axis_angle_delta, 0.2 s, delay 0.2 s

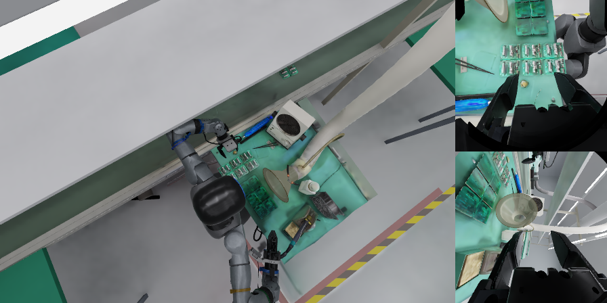R 122 -208 192, 62 77 -12, 2 14 99, 47. L 164 174 85, 1 -68 -73, -100 -2 0, 60. Camera 43 7 1073, 11 18 -98, 85 -52 0

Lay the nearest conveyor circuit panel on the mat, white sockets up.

done
